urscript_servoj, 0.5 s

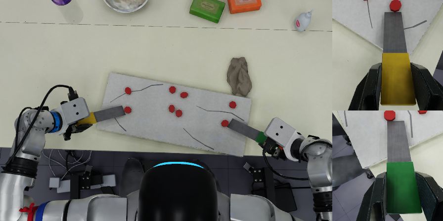R joints 29 -69 -29 -28 29 33 61, 168 -240 76, 29 46 -84, 82 -57 -2, 31. L joints 8 88 8 -9 -33 19 -65, 224 234 79, 21 -51 -84, -93 -37 0, 31. Camera 76 23 921, 20 0 -98, 0 -100 0
servoj([0.5015, -1.2039, -0.5037, -0.4869, 0.4986, 0.5768, 1.0712]) # right
rq_move(157) # right
servoj([0.1382, 1.5275, 0.1368, -0.1578, -0.5805, 0.3263, -1.1335]) # left
rq_move(157) # left

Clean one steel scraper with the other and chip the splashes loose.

servoj([0.4218, -1.2406, -0.4727, -0.6088, 0.5918, 0.7566, 0.9792]) # right
rq_move(255) # right
servoj([0.0654, 1.5573, 0.0899, -0.3028, -0.6500, 0.4905, -1.0560]) # left
rq_move(255) # left
